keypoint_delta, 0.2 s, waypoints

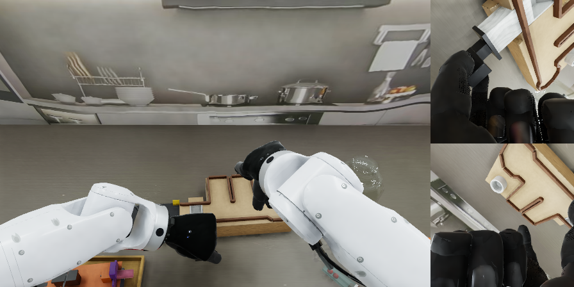R 97 493 400, 0 100 0, 9 0 -100, 55, tips -34 -119 180, -34 -193 180, -13 -137 112, 2 -131 102, 13 -132 90. L -25 625 333, -2 100 8, 99 1 13, 13, tips 7 135 181, 3 165 177, 2 139 117, 13 138 107, 27 128 86. Camera 682, 1 68 73, 100 -1 0

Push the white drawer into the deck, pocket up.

R500500500500500496500500505t500500500 L499499507487500497513500501t499501500i500500500
